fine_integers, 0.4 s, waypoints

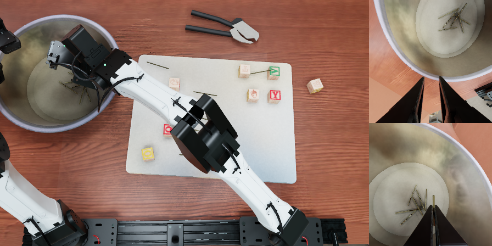R 427 261 86, 41 55 -73, 91 -29 30, 4. L 355 431 175, 6 1 -100, -67 -74 -5, 26. Camera 16 -7 856, 31 -1 -95, -1 -100 1
42709,26105,8627,-21436,-17535,-10681,359,35542,43094,17478,-28961,11264,-731,2632

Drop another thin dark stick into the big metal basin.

42455,28291,7676,-21083,-17137,-11243,210,34943,43979,19106,-28743,10566,-986,2664
